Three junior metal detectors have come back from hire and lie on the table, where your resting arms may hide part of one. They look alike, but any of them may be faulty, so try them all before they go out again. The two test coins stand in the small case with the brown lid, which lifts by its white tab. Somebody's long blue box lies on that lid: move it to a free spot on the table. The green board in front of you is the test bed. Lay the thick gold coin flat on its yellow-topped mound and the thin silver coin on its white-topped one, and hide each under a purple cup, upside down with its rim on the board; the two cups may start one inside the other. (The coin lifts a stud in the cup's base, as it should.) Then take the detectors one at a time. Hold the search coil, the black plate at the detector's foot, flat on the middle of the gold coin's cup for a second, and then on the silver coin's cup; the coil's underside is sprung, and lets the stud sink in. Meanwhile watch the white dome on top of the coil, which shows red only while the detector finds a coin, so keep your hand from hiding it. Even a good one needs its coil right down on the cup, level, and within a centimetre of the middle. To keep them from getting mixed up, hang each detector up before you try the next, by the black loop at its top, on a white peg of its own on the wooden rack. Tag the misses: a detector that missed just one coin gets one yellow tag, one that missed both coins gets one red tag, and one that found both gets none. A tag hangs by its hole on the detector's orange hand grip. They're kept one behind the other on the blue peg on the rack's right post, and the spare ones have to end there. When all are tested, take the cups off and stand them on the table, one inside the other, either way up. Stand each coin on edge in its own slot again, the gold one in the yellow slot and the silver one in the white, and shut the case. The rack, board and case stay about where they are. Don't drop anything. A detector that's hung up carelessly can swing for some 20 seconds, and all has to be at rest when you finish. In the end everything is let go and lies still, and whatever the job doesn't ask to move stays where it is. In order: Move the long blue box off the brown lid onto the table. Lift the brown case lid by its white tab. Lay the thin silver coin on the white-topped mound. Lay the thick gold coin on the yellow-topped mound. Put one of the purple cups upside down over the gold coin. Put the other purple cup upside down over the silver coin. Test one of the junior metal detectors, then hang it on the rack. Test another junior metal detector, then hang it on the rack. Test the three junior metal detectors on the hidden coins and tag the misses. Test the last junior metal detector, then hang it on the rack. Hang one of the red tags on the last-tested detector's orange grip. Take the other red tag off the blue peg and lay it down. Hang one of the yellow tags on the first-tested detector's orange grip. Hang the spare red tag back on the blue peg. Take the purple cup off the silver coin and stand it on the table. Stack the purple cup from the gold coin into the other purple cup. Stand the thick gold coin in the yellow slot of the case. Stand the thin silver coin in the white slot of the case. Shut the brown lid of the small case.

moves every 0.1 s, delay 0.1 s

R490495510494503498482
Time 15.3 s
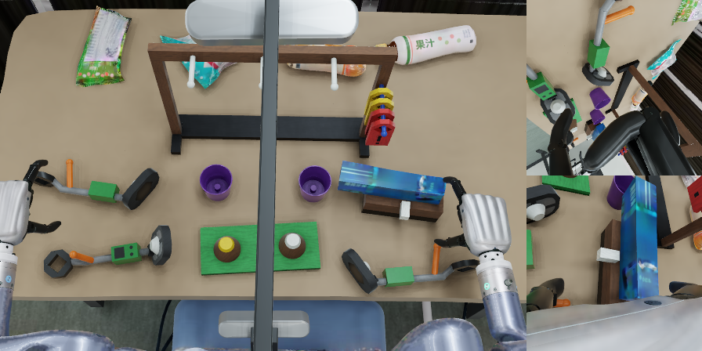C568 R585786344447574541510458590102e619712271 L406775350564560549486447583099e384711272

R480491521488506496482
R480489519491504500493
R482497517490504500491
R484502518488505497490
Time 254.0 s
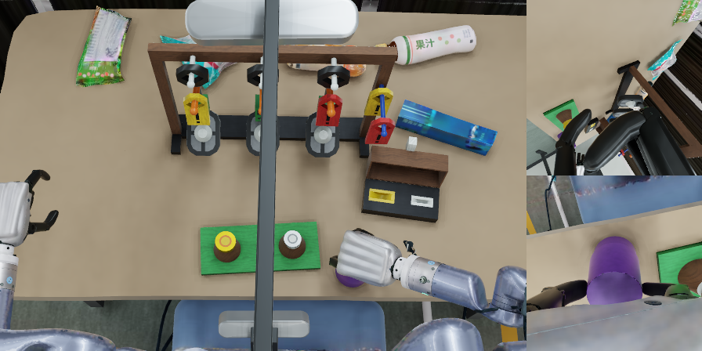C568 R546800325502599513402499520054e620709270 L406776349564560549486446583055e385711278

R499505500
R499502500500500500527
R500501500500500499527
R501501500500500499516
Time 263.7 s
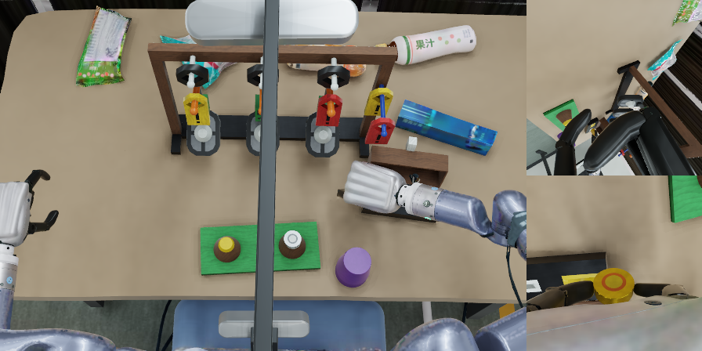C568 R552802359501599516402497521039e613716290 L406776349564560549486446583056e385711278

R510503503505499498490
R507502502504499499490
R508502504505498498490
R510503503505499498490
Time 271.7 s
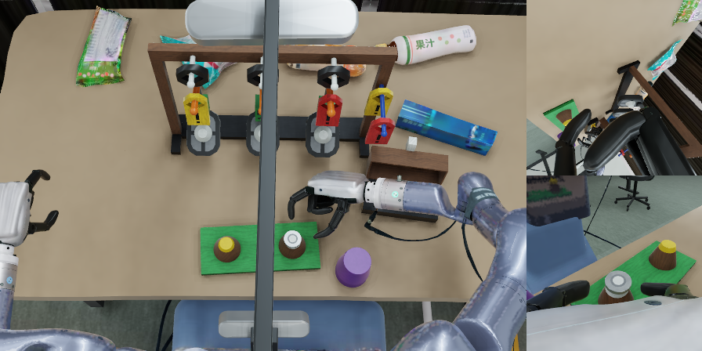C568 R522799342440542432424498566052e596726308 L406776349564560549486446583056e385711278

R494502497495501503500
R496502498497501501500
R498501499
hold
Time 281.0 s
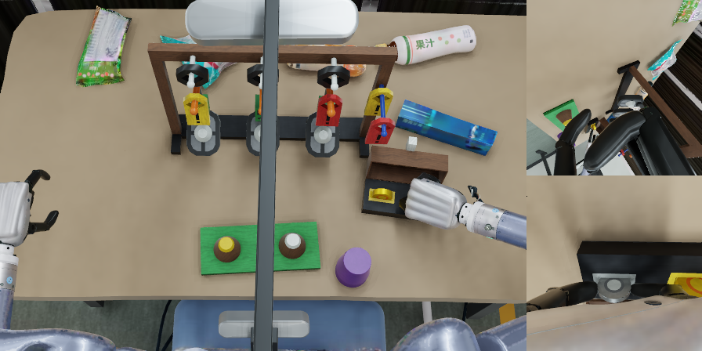C568 R583811359509593535401504515032e611727285 L406776349564560549486446583056e385711278

R500501499500499500524
R500501500500500500514
R500499502501500500505
R501498502
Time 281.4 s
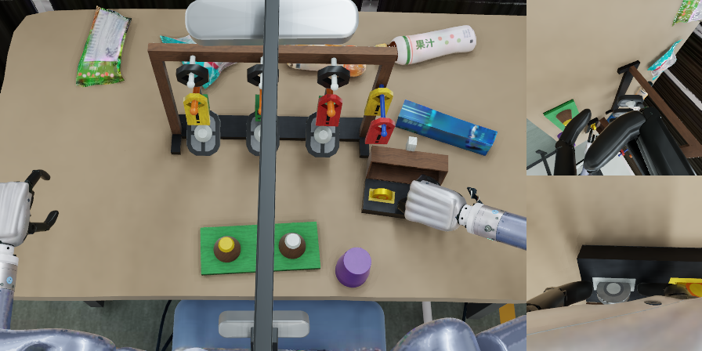C568 R583812359509594534401504514045e611728285 L406776349564560549486446583056e385711278

R501499502
hold
hold
hold
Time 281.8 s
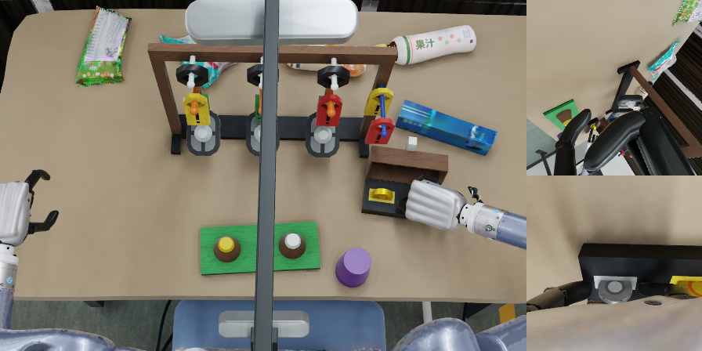C568 R583811359509593535401504514046e611727285 L406776349564560549486446583056e385711278

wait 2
R500483498499502499505
R500467496498503498505
R509456508495507494514
R515455521491512491513
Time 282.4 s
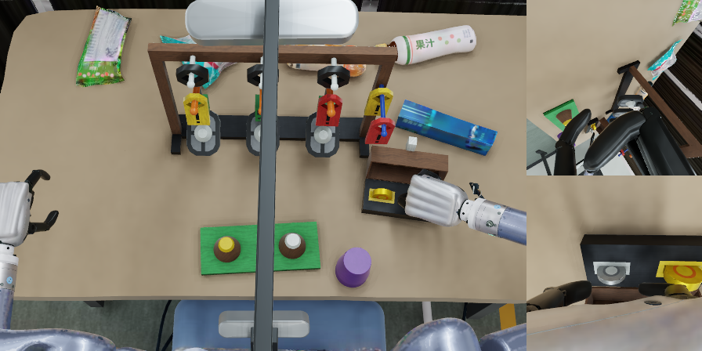C568 R582803359511594531402506518050e615718282 L406776349564560549486446583056e385711278

R516451528491513489518
R515452526491512489513
R513458526491512489518
R511463526491512489514
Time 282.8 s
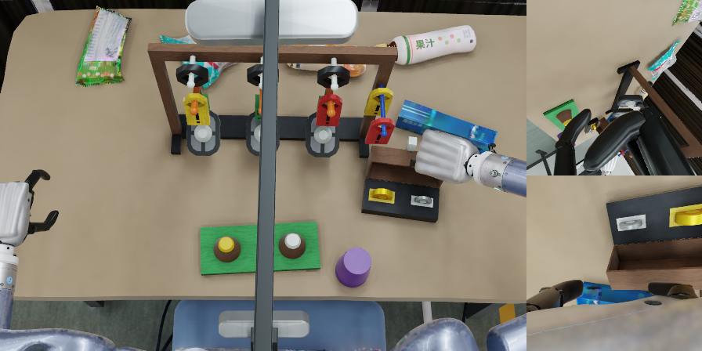C568 R587784369527595513408521534069e615694289 L406776349564560549486446583056e385711278

R506478524490511489512
R504490524490510489507
R500507520489509491506
R497515517490508493500
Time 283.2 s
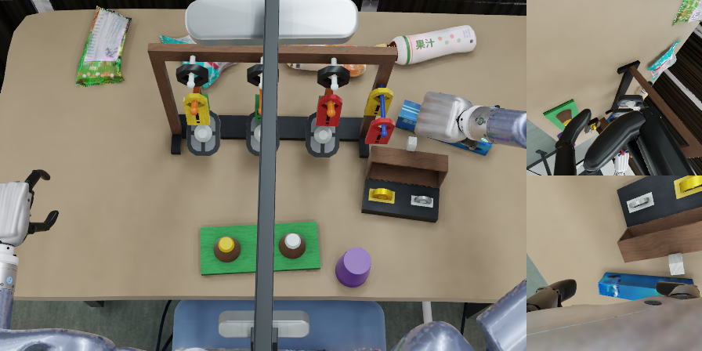C568 R589776378539592492419538545082e604681302 L406776349564560549486446583056e385711278

R495518510492505494500
R496514509494504495500
R498512507495504496500
R498511505496503497500
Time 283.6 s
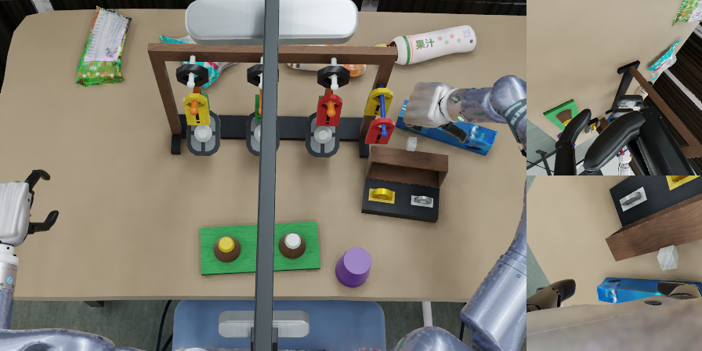C568 R586782383544587479426548547083e594683313 L406776349564560549486446583056e385711278

R499509503496502498500e492511509
R500507502497502498500
R499506503498501498500
R499506503498501498500
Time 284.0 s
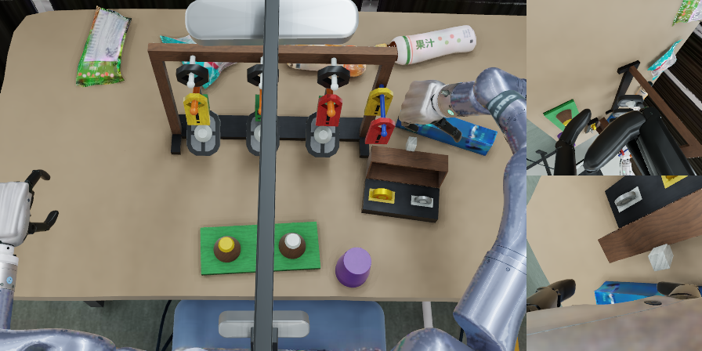C568 R586785385545585473429552547083e590687317 L406776349564560549486446583056e385711278

R500506502497502498500
R500506502497502499500
R500504501
R501502499
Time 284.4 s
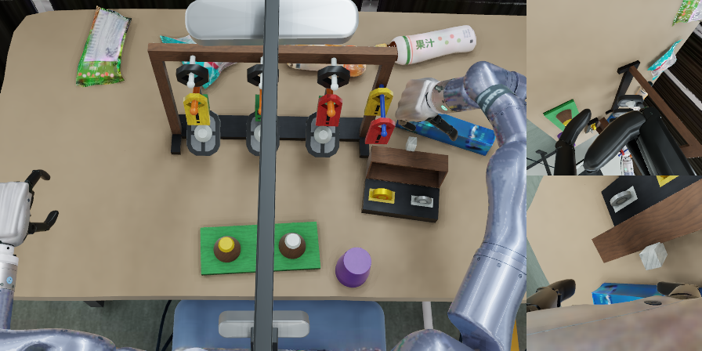C568 R585787386546584470431555547083e587690320 L406776349564560549486446583056e385711278

hold
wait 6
R503509498
R506518496
R503510490
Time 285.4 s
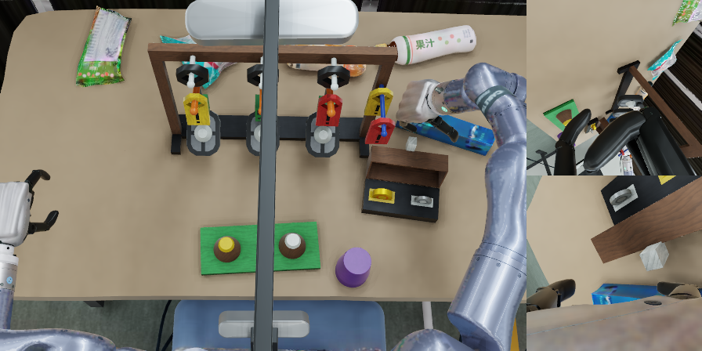C568 R586789386546583470431555547083e587690320 L406776349564560549486446583056e385711278

R499496487
R500485486
R501483482
R499484479
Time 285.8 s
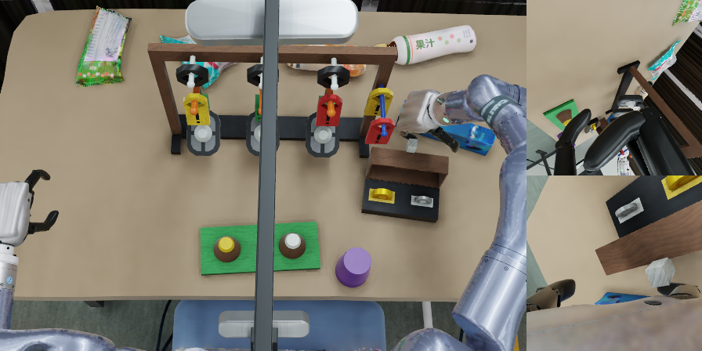C568 R585788380545584469431555547083e590686317 L406776349564560549486446583056e385711278

R499486478
R498489477
R498491477
R498495475
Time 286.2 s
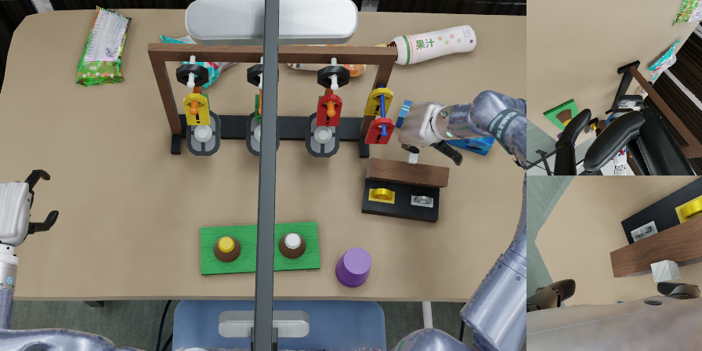C568 R584783371546584469431555547083e593676311 L406776349564560549486446583056e385711278

R498497475
R498501474
R498503475
R498506474
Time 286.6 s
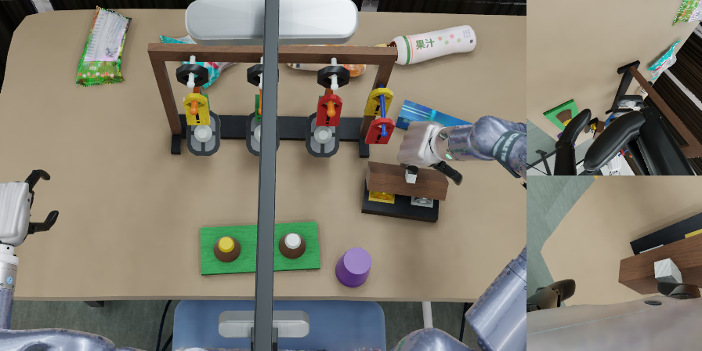C568 R583782360546584469431555547083e594670306 L406776349564560549486446583056e385711278

R498508476
R498510479
R499511482
R500507489
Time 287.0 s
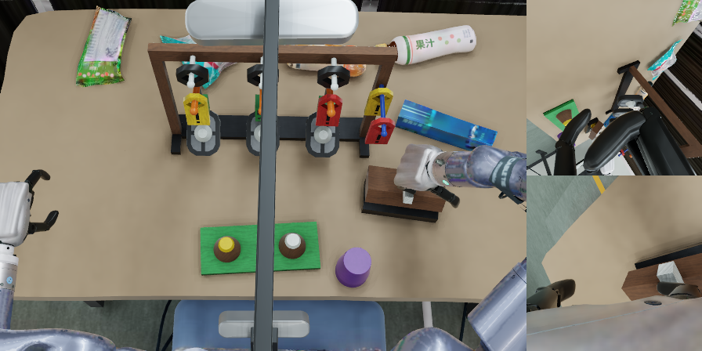C568 R581786351546583469431555547083e595668304 L406776349564560549486446583056e385711278

R500506492
R500507492
R500509490
R500506494
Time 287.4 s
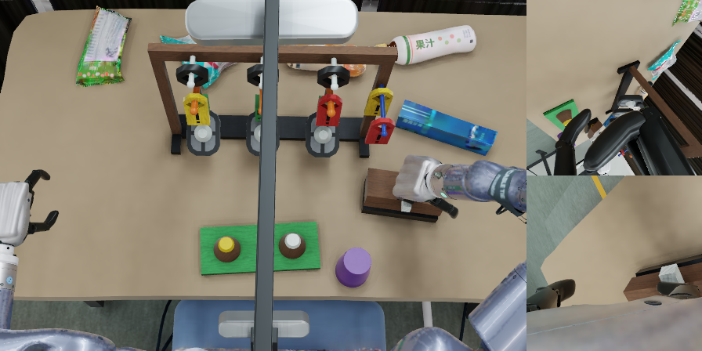C568 R581788347546584469431555547083e596668303 L406776349564560549486446583056e385711278

R500504496
R500505496
R499506494
R499506495
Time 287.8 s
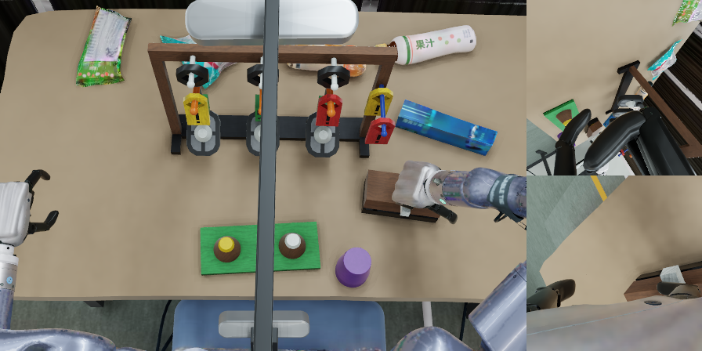C568 R581790345546584469431555547083e597669304 L406776349564560549486446583056e385711278

R500506495
R500506495
R500503497
hold
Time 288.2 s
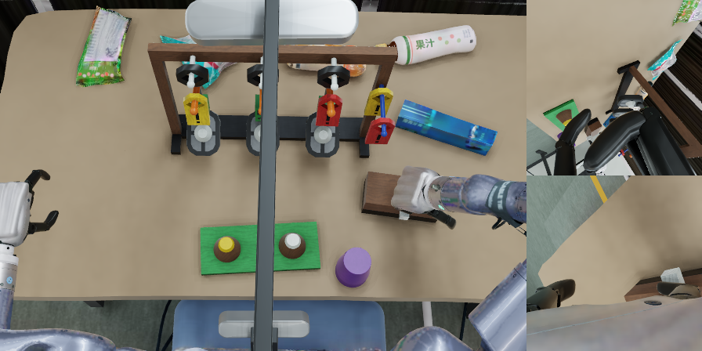C568 R581792344546583469431555547083e597670304 L406776349564560549486446583056e385711278

hold
hold
R499488500
R498475501
R505464498
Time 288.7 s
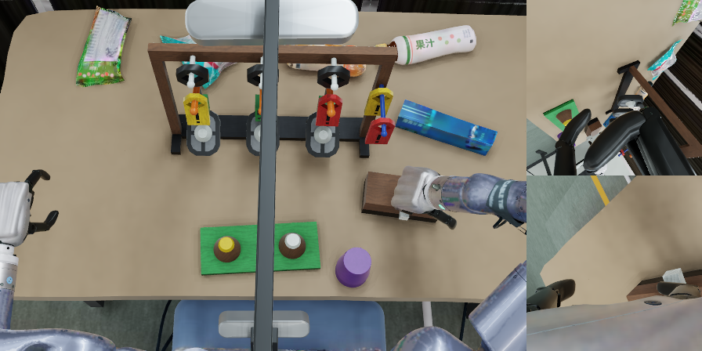C568 R580789344546583469431555547083e597668302 L406776349564560549486446583056e385711278

R511461492
R516460489
R516460488
R510477493
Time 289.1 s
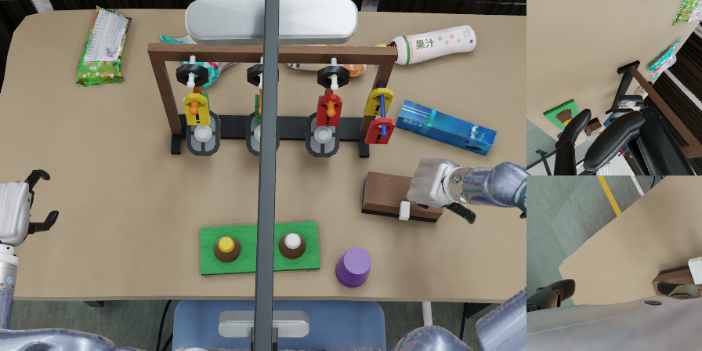C568 R585773340546583469431555547083e597658291 L406776349564560549486446583056e385711278

R502493498
hold
hold
hold
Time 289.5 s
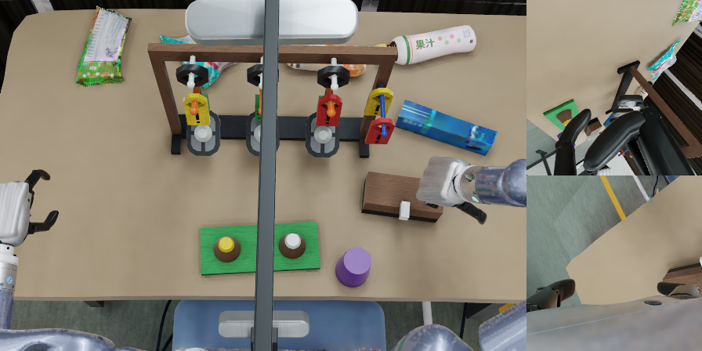C568 R587769339546583469431555547083e597656286 L406776349564560549486446583056e385711278

hold
hold
hold
hold
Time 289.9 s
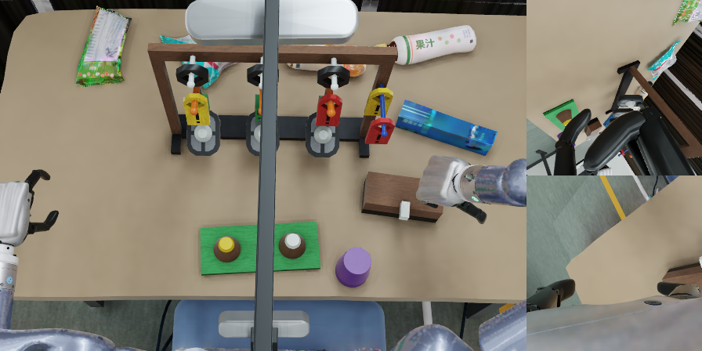C568 R587769339546583469431555547083e597656286 L406776349564560549486446583056e385711278

hold
hold
hold
hold
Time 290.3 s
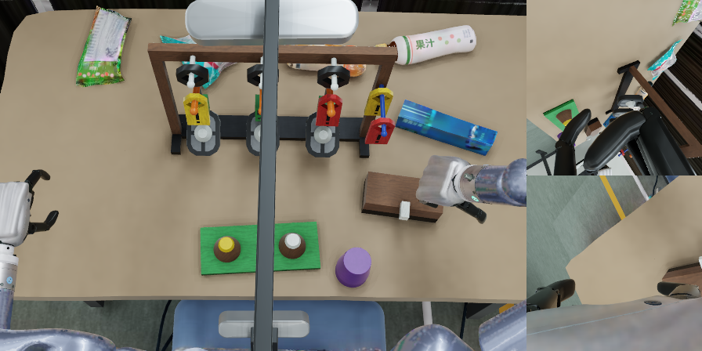C568 R587769339546583469431555547083e597656286 L406776349564560549486446583056e385711278

hold
hold
hold
hold
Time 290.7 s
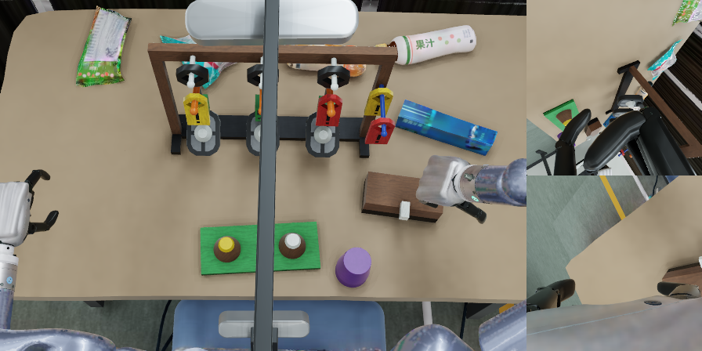C568 R587769339546583469431555547084e597656286 L406776349564560549486446583056e385711278

done
